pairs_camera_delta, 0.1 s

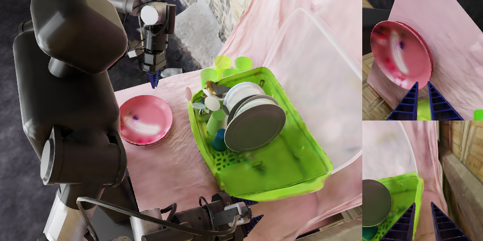R 191 223 713, 90 -13 41, 29 89 -35, 31. L -107 -140 1143, -12 83 54, 40 -46 79, 19. Camera 1026, 0 -50 -86

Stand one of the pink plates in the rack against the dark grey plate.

R: position x=+0 y=+0 z=+0 grip=-1 | L: position x=-4 y=-5 z=+17 rotation rx=+0.0 ry=-7.5 rz=-4.5 grip=+1
